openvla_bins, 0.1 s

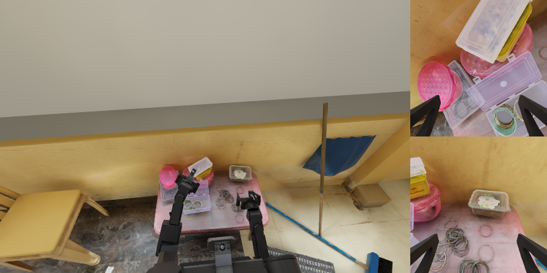R 256 365 1103, -8 -43 90, 100 -6 6, 99. L -110 292 1144, 1 1 100, 88 47 -2, 99. Camera 1280, -2 -70 -71

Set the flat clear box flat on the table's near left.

128 128 128 128 128 128 253 131 122 130 126 128 131 253
